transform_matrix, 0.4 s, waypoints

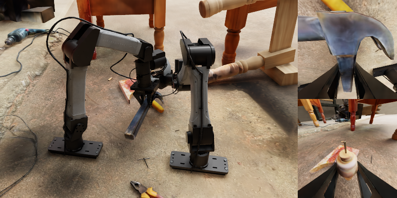R 435 4 90, 48 85 -24, 86 -50 -6, 42. L 215 -4 88, -10 -9 -99, -18 -98 11, 33. Camera -617 -170 697, 81 15 -57, 17 -98 -1
right matrix: 0.167 0.863 0.477 0.435 0.178 -0.503 0.846 0.004 0.970 -0.057 -0.237 0.090; gripper: 0.042
left matrix: 0.978 -0.181 -0.102 0.215 -0.190 -0.978 -0.088 -0.004 -0.083 0.105 -0.991 0.088; gripper: 0.033

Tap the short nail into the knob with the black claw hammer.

right matrix: 0.151 0.874 0.462 0.435 0.170 -0.484 0.859 0.008 0.974 -0.051 -0.221 0.090; gripper: 0.000
left matrix: 0.965 -0.151 -0.216 0.192 -0.147 -0.989 0.032 0.022 -0.218 0.000 -0.976 0.074; gripper: 0.000
